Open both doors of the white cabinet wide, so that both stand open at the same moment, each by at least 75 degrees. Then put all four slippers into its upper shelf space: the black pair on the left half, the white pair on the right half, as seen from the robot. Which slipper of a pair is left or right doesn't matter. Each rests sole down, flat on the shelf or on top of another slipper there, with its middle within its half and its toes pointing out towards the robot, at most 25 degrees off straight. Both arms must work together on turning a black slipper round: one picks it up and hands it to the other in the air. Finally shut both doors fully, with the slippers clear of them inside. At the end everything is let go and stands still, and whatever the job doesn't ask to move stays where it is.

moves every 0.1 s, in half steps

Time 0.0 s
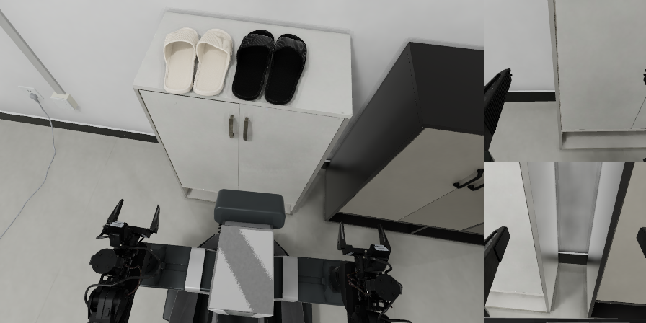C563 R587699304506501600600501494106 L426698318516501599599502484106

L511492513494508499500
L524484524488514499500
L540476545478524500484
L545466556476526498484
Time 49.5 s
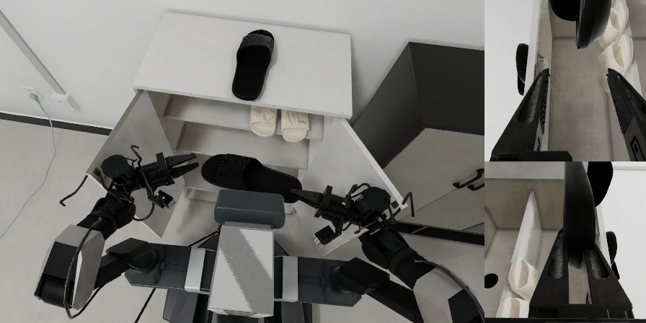C563 R531666315406503535497400502010 L471665336594499534501600501047

R500496502
hold
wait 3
L516502497500506500500
L531504491502512500500
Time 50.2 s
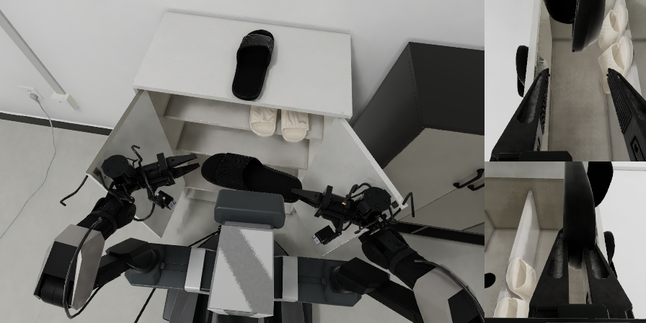C563 R531666315406503535497400501010 L472665336595498532501600501047

L545508486500518500500
L551508483500520500500
L543508484500516500500
L533504485500512500500
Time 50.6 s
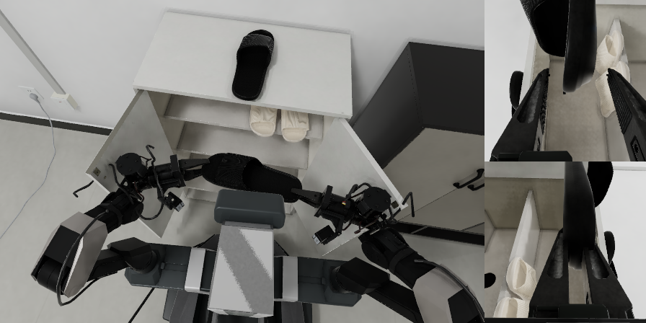C563 R531666315406503535497400501010 L480667333598499522502600499047

L519500490502506500460
L510498495502504500460
L504498500502502500466
L502500500500500500485
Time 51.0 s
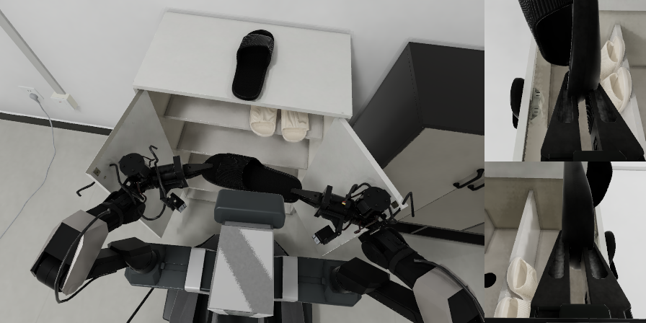C563 R531666315406503535497400501009 L481667332598498521502600500007

R500498500500500500492 L502500500500500500493
R500500500500500500492 L502500498500502500495
R500500500500500500492
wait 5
R498500498500498500540
R498500500500498500540
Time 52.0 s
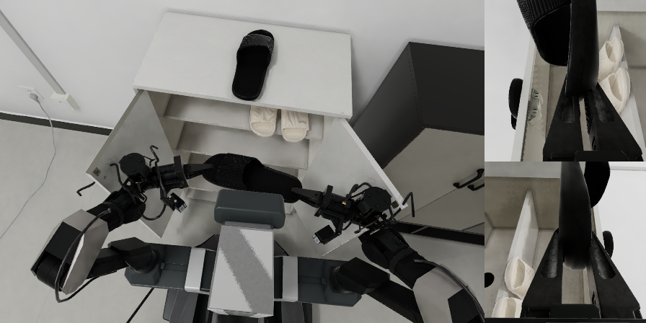C563 R531665315406502535498400500026 L482667332598499520501600499006

R514502495498506500531 L500498500502500500495
R529504491498514498511 L498496502502498500495
R549500485500522500500 L498496502502498500495
R561500482500528500500 L498496502
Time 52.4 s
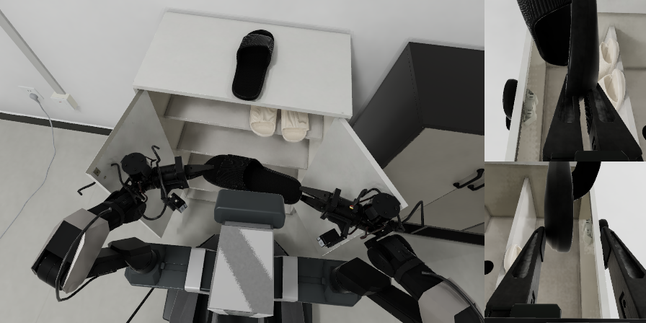C563 R537664314410502543498400500047 L482668332598500520501600498006

R553498503500534500500 L495500511502490500495
R538492525502536500500 L490502519502480500495
R505488556500532500510 L482508526500470500495
R479484578498528498510 L478512526500466500495
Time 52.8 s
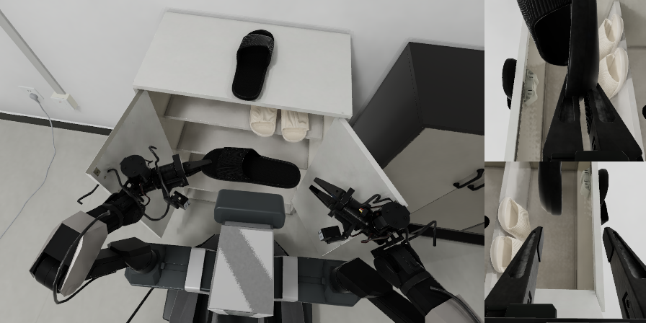C563 R544661321425500566498400498053 L479669337593500536501600499006

R452488587496522496511 L477514530500464500495
R442494590494522497506 L475514530502464500495
R431498583494524497507 L473514531502464502495
R425498581496526496505 L473512531502464500495
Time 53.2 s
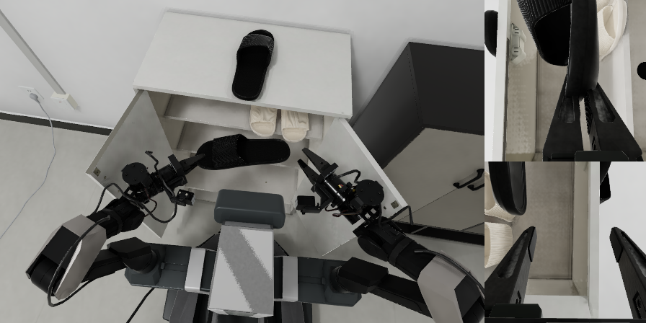C563 R537656339441500581498400498063 L474673345580501559500600498006

R420498570498526496507 L473510533502464500495
R420502566496526496505 L473510533502466500495
R419504558496526496505 L473512533500466500495
R423502553498528498500 L471514533500464500495
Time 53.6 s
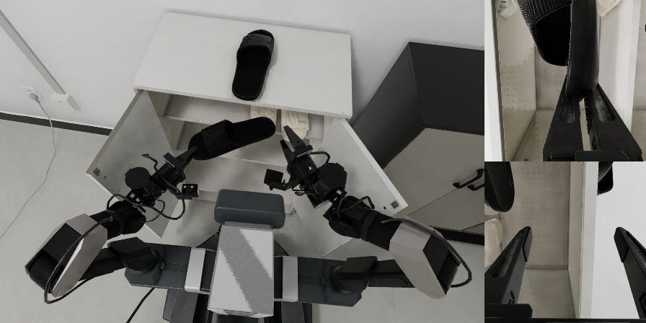C563 R526652351462499592499400498070 L467675352562500579500600499006

R424504545498528498500 L471516533500464500495
R423504541498528496500 L473514533500464500495
R423502535498530496500 L473514535500464500495
R423500531498530498500 L475514534500464500495
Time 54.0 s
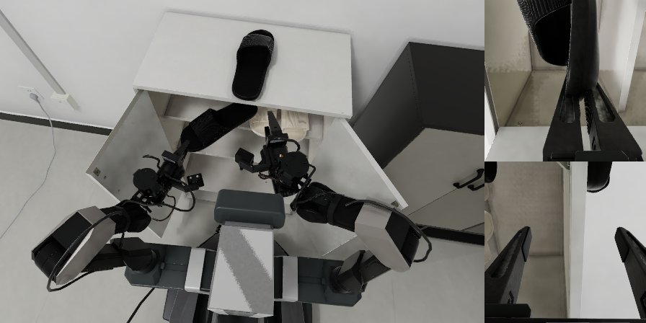C563 R516648359485497599501400497070 L460677359538501592501600499006

R424502523498528498500 L475518534500464500495
R425502519496528496500 L477518534498464500495
R433502510496524496500 L477520536498464500495
R440502505496518496500 L479518536498464500495
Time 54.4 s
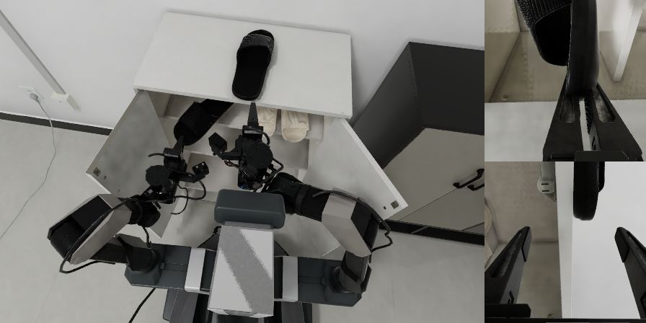C563 R506645362506498600502400498070 L455682366512503599500600498006

R454506500496514496500 L482520542500464500495
R464506499496510498500 L484524546498464502495
R476510498 L491530559498464502495
R484510497 L496538571496464502495
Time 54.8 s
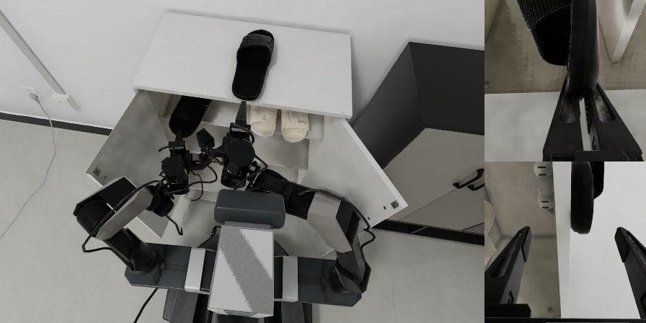C563 R501644362512500599502400500070 L451686375487503599499600496006

R492510499 L505540576496476502495
R494506499 L509538576496484502495
R496506498 L512530565500492500495
R494508499 L513524555
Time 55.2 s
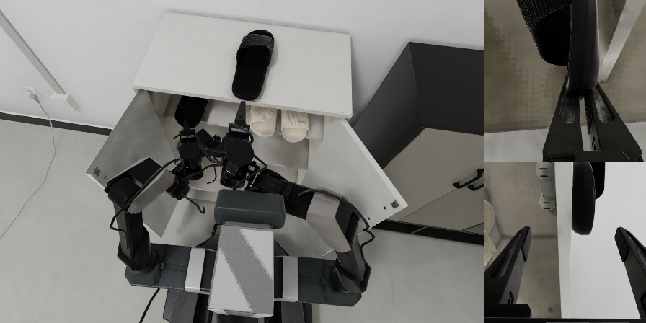C563 R501644362512500599502400500070 L454694388477506597497600494006

R496506498 L507524535
R496506498 L502520522
L499514512
L499508508
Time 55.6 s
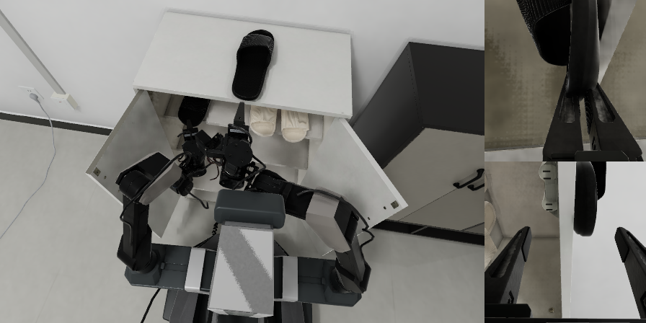C563 R500645362512500599501400500070 L455698392477505597498600494006

L498502504502500500540
L498500504500500500540
L496500502500500500530
L496502502498498500510
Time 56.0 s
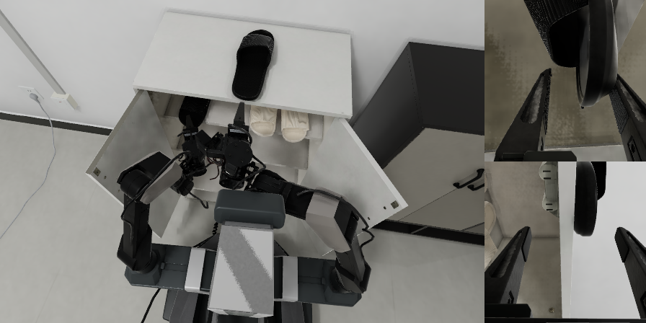C563 R500645362512500599501400500070 L455698393478504597499600495044

L496504500
hold
hold
hold
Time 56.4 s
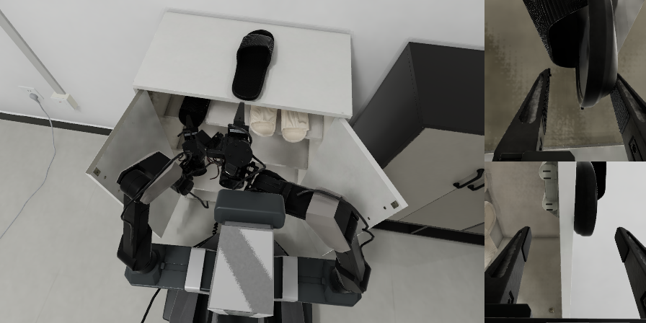C563 R500645362512500599501400500070 L455698393477505597499600495045

hold
hold
hold
hold
R507500532 L496502476
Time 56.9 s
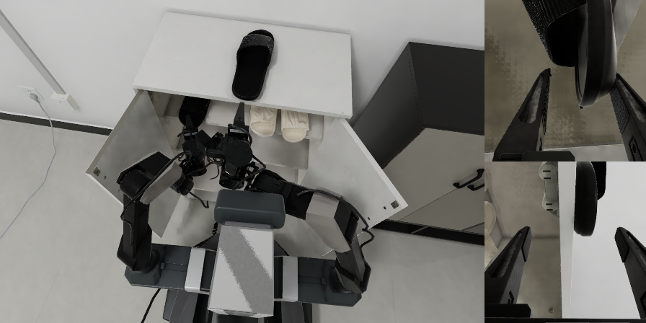C563 R500645362511500599501400500070 L454698393477505597499600495045

R512502563 L492504453500502500500
R522502584 L493504442
R526504590 L497500446
R517532559 L501500470
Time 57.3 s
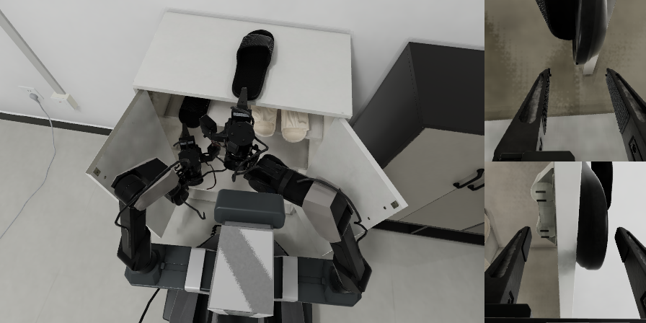C563 R503645375511500599501400500070 L452698384477505597499600495045

R511562527 L503500488
R499554488 L504502496
R492526461 L504502498
R487520445495498492500 L504502498
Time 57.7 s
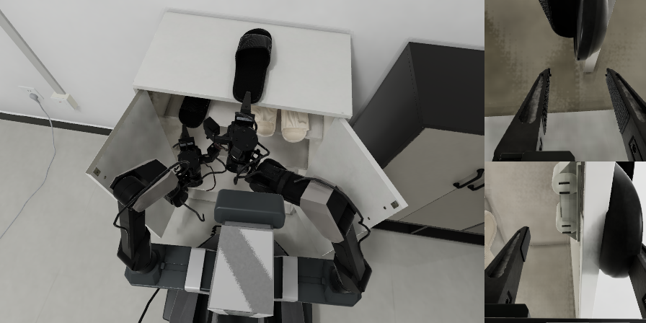C563 R504650373513498599505400498072 L452697383477505597499600495045

R479520442495496492500 L504502498
R483476465495496490478 L502502498
R487434489497498490478
R492446501500498496460
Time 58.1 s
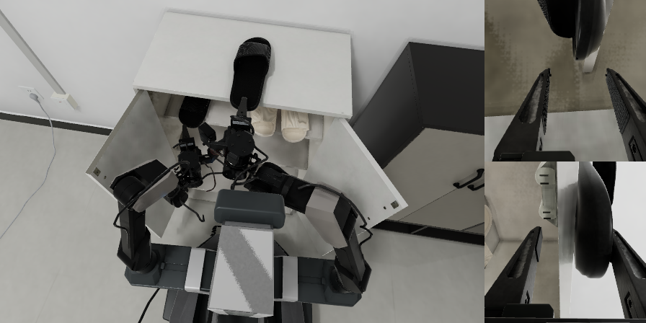C563 R502643368512500599501400500047 L453698383477505597499600495045

R496476502500498502460
R498502502498500498460
R498502502500500498478
R500498500502500500488
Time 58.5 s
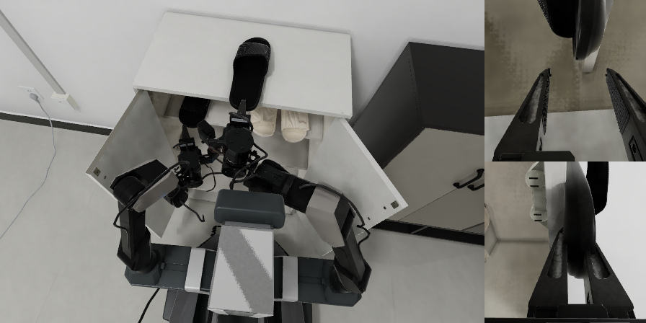C563 R501643368511501599500400501011 L453698383477505597499600495045

R500496500502500502490
R500498500500500500490
R500498500500500500490
hold
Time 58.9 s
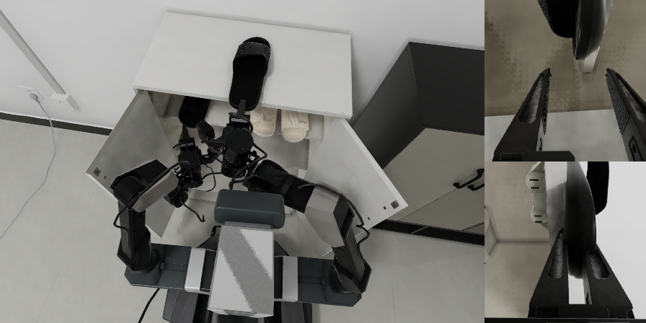C563 R501643368511500599500400500010 L453698383477505597499600495045

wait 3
R500478496 L505492493502510498500
R499454494 L509484487502520496500
R506440497502486502490 L510472477501528494500
R514438503502472504490 L509466471501534494500
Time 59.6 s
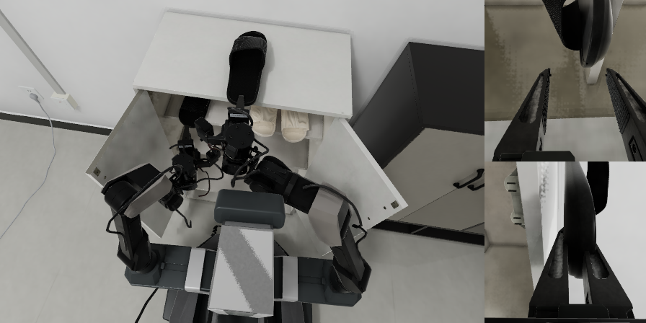C563 R499637367504501600497400501010 L456694380494504600501600496045

R528452493500464502491 L507462467501536494500
R547458486501466506490 L507462465503534492500
R552468471501466506490 L507462465503534492500
R549474463500466504490 L509464463503534494500
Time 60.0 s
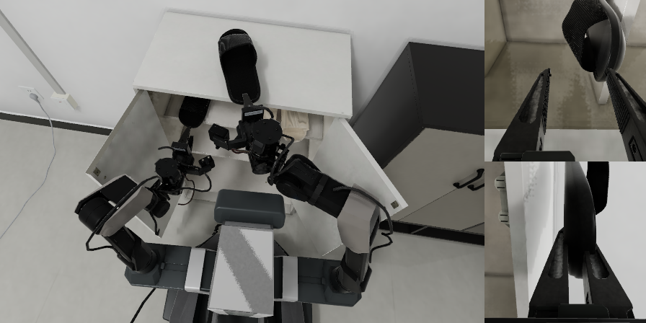C563 R502633364476503597497400503010 L460687373522502598505600497045

R548478457502466504490 L507462463503534494500
R550482453503464506490 L508462461505536493500
R554484449503464508490 L506462461505534493500
R553488447503466506491 L508464459505534493500
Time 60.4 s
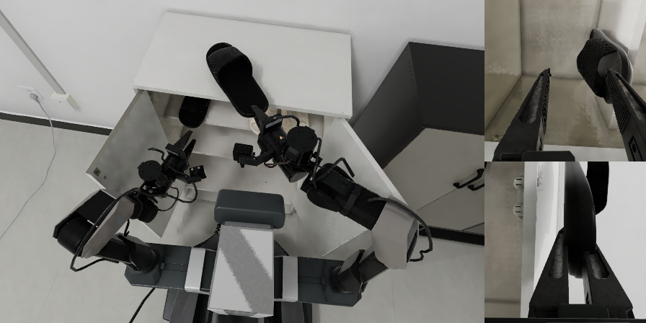C563 R507634355450505586496400503010 L464680365548497588509600498045

R553492443505466506490 L510462457505534493500
R553494441505466506490 L508462457505534493500
R556500437505466506490 L508462457506534495505
R554504435505466506490 L508460457506534495505
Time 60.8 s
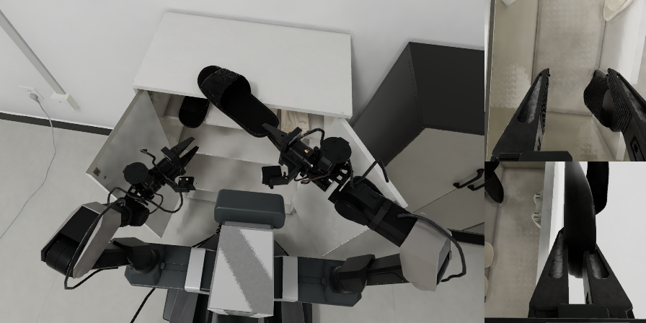C563 R513637343428504569497400503010 L467674355569494572512599497048

R556510433502466504491 L510456457506534495500
R556516431502466502490 L510456457506534497500
R560524426502468498490 L508456457508534497500
R559534424501468494490 L508456455508534497500
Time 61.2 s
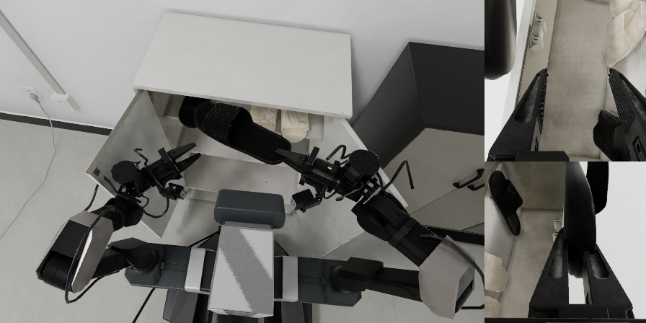C563 R521644329411507546494400504010 L470666345586490550513599497049

R556536429499474492490 L504460461506530499500
R552538435499478492491 L505464465504528502500
R541532448499482494490 L502470474504522502500
R535526461501488494490 L500476480504516500500
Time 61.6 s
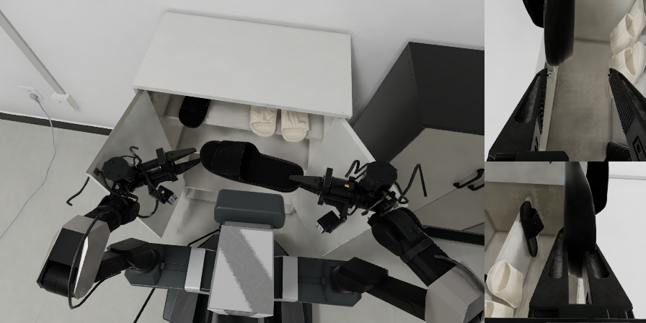C563 R529652316405513529488401505010 L472661338594490532512599496049

R520510482 L499486492502506500500
R510500495 L498494500
R504496500 L498496502
R502496500
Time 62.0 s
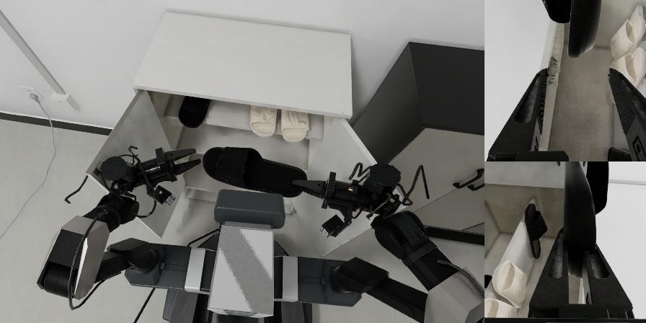C563 R530653315405514528486401504010 L472660337595489530512599496049

R502496500
R502496500
hold
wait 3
L512498497500504500500
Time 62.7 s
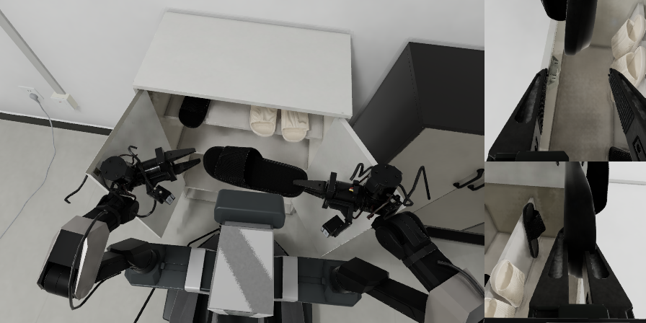C563 R531652315405514528487401504010 L472660337595489531512599497049

L521496492502508500500
L535496487502514500500
L541496484502516500500
L541498484500514500500
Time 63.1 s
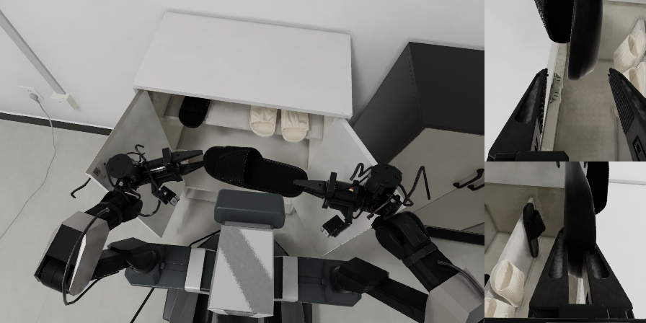C563 R531652315405514528487401504010 L477658335597488523513599498049

L537498485500512500500
L529500487500510500500
L523500490500508500500
L514502495500504500460
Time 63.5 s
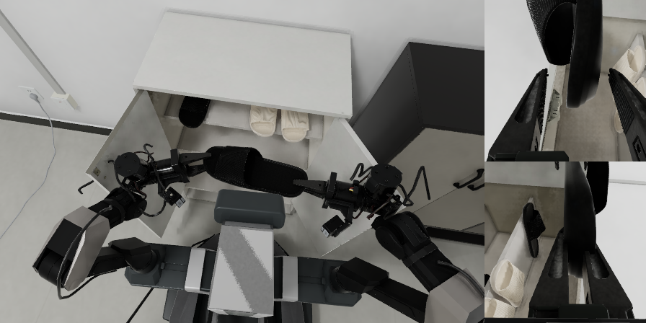C563 R531652315405514528487401504010 L482658332598488518513599497043

L508500497500502500460
L504502500500502500463
L502502500500502500482
R500502500498500500492 L502502500500500500491
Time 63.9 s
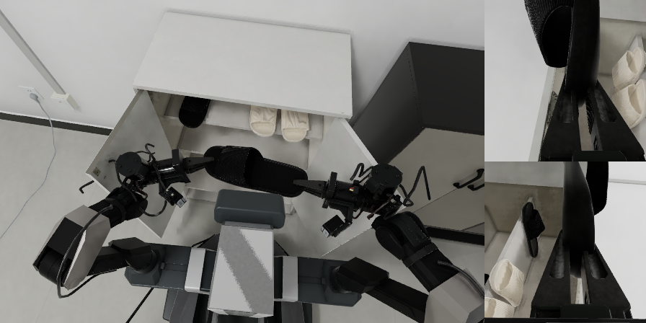C563 R531652315405514529487401503009 L483658332598488518512599497008

R500502500498500500492 L502502498500500500493
R500502500500500500492 L502500498500502500493
L502500498500502500494
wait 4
R500500500500500500540
R500500500500500500540
R500502500498500500531
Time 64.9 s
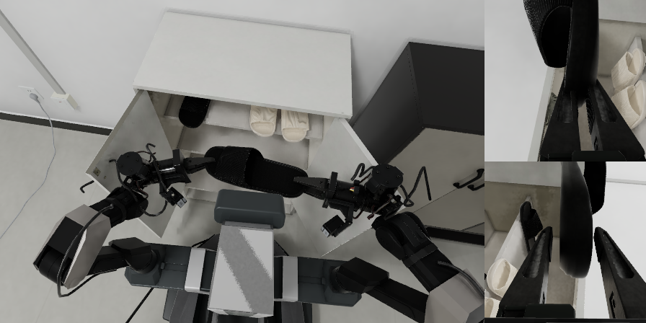C563 R531652315405513529487401502041 L483658332598489517512599497008

R500502500498500498511
hold
hold
hold
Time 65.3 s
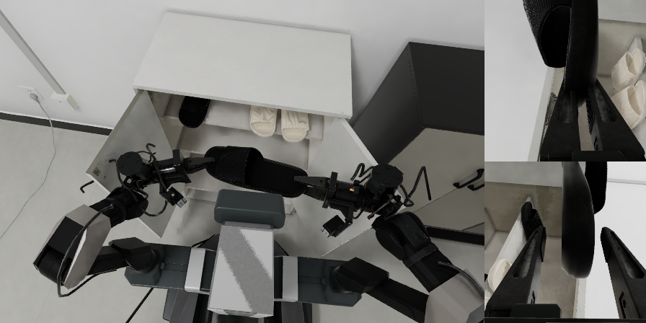C563 R531652315405513529487401503047 L483658332598489517512599497008

hold
R522496494500510500500
R543494486502520500500
R564488474504532502500
R571488465502538502500
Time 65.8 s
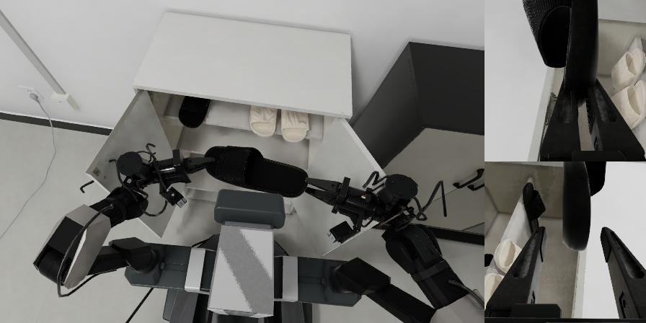C563 R539651313411514543487401505047 L483658332598489517512599497008

R569490460496538504500 L499506510500490502493
R564490458491538507500 L500514518503480506493
R560490458489536511491 L500522526501470508493
R558488457489534513491 L498520524501468510493
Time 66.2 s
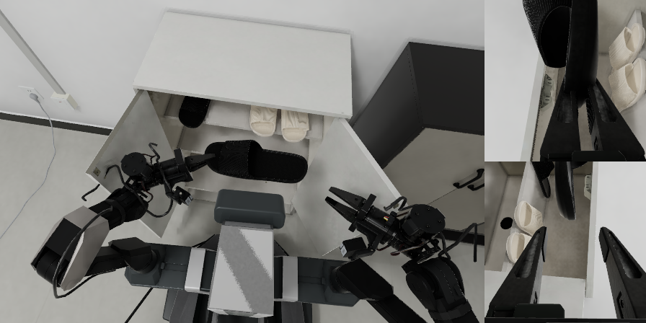C563 R551651307425515564494402517042 L483662338594493533508600499008

R556490457487532515489 L498520526501466510493
R554492459486532517494 L499520528499464508493
R557492465486534517491 L496518526499464506493
R557494467486532519494 L496518526499466506493
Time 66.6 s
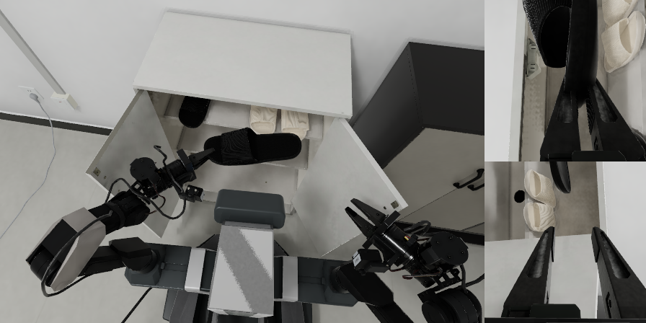C563 R562650301440516578511405529031 L481667345582499558502600500008

R553494465486528521491 L496516526498466504493
R551496463486524521493 L498516526498464502493
R555496465486524523490 L498516526500464502493
R555498467484520528493 L500516524500466500493
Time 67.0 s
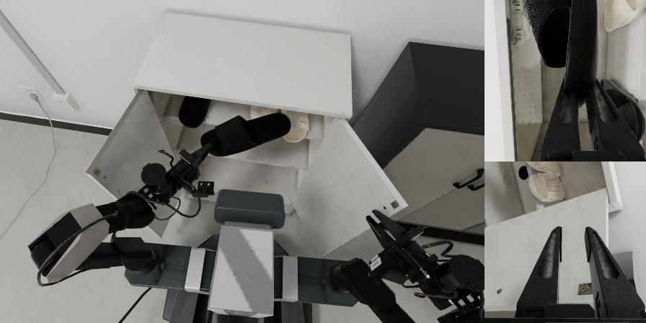C563 R573650296454518587533412536019 L479669351562501578500600499008

R558500471485514530490 L498516524500464500493
R560500472483510532493 L500516524500464500493
R560502480483500534492 L502516524500464500493
R561502486483496534500 L502514522500464498493
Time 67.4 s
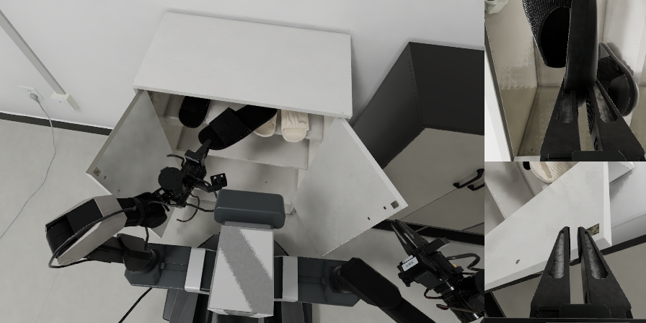C563 R586651292459520589555428542007 L477674357538502593499600499008

R556504497485484534491 L502514522502464498493
R553502503485482534495 L504512522502466498493
R543504512485476534500 L506516524502464498493
R538504521485474532500 L506518524502464496493
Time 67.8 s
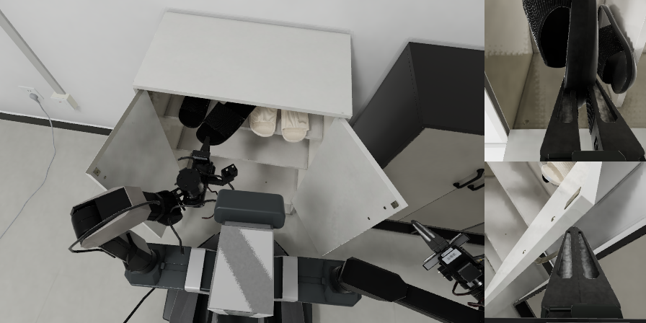C563 R596652293447519582565448555000 L476677362511500599500600500008

R529506528483472530500 L510524525502464496493
R523506532483470530500 L513532527500462498493
R511508537480470528500 L522546538498462500493
R504508540480470526500 L528560548498464502493
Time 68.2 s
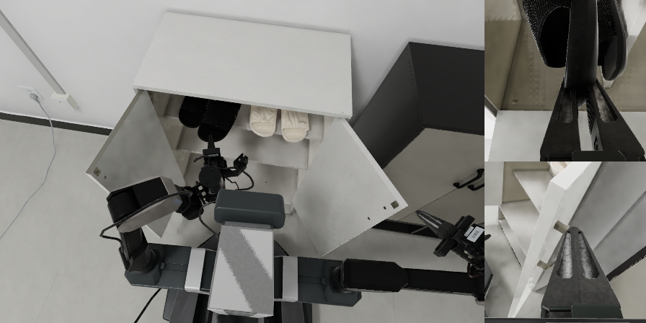C563 R600653299430517570563469571000 L477683368484500599502600500008

R494510545478470524500 L532566563498472502493
R490510545478470522500 L531566575498478502493
R484510546478470520500 L523550574498488502493
R480510546476470520500 L516534569500494500493
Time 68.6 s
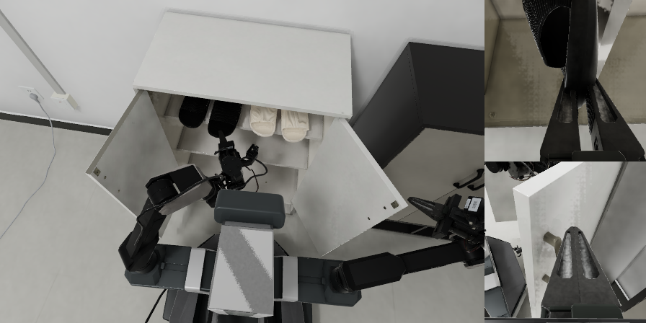C563 R598655308417516554553491584000 L483696380472501596498600498008

R480512542478472518500 L511522551
R479512538479476516500 L505520538
R485512530485482511500 L504514522
R488510523489484507500 L501510514
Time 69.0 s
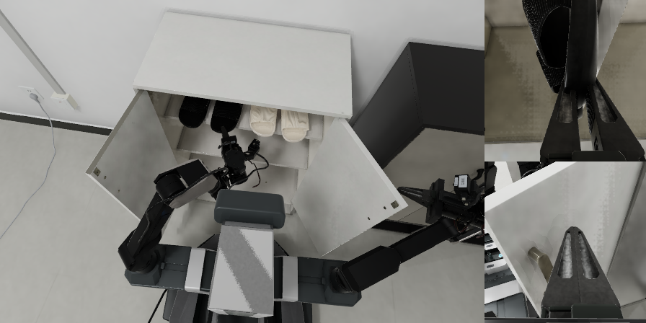C563 R595657314409514540541507591000 L484700387471501596498600498008

R493504515492492505500 L501502508502500498539
R497500506 L500498504502500498539
L500498502500500498528
L500500502500500500509
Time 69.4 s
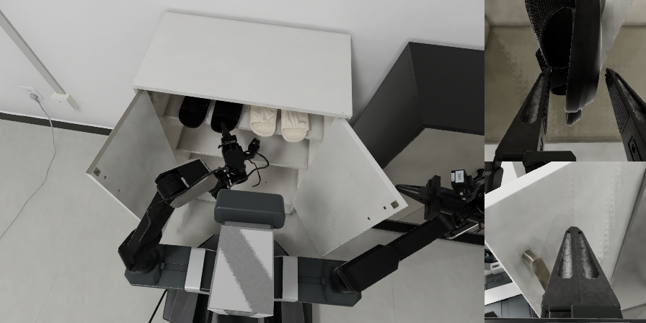C563 R594658315408513537539509592000 L484700387471501596500600499045

hold
hold
hold
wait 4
R489500493502506496500 L495502472
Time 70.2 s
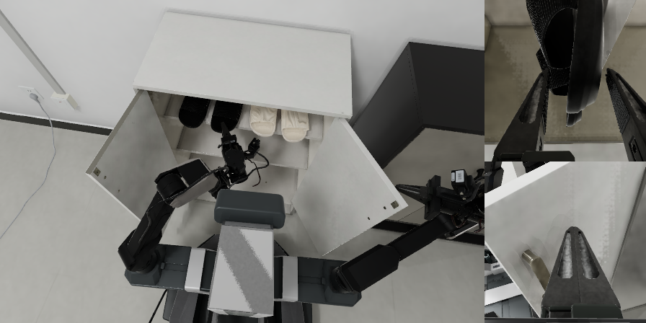C563 R594658315408513538539509592000 L484699387471500596501600500045

R477500486501514494500 L491504447
R462504477503522490500 L480494417498504496500
R453504474505528488500 L473480402497508492500
R441504473505534486500 L453452404499510484495
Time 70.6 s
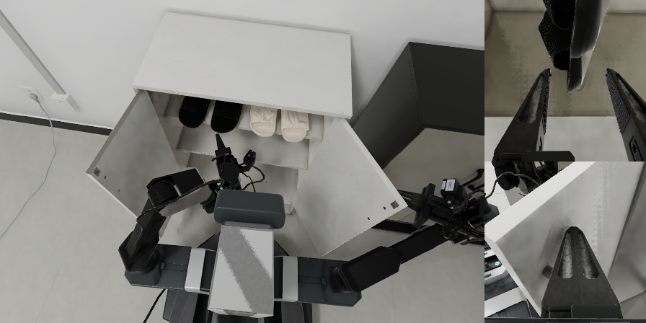C563 R588658312416516552553507584000 L480697373474502596505600499045

R433504472503538486500 L444440413500512478495
R423506475503540486500 L433428422501512472491
R418508481501542486500 L431426426501512470493
R407508490499536486500 L431426428501512468491
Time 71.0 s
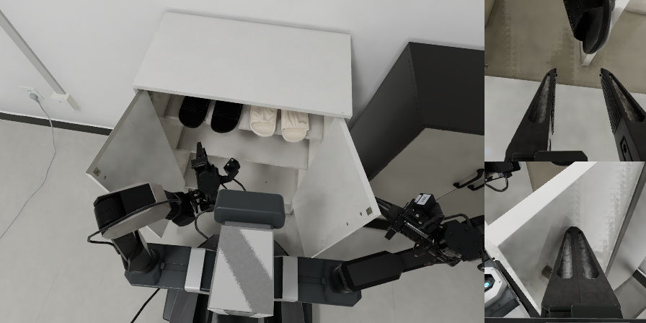C563 R575658308433520572574506567000 L467684358481506598524597498035

R399508497497532488500 L433424428503514466494
R394508502501532490500 L435424428505514463491
R398508505505536491500 L435426428504514461494
R403510511507538491500 L436428434503516462491
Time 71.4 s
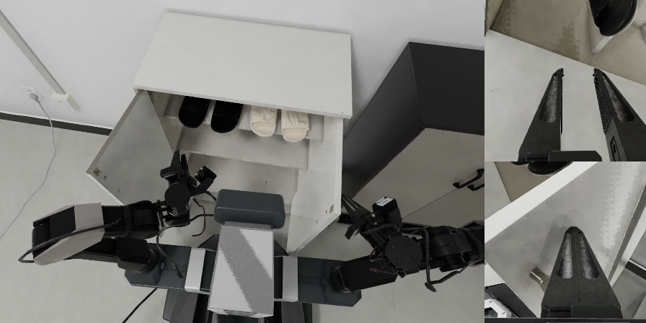C563 R557657310452520586588506547000 L455672345492508599546589496024

R407510517507538491500 L434426440503518462494
R408512530505534491500 L433430450503518462492
R403512541501528490500 L434434458503518462495
R409514555501520492500 L435440468501518462492
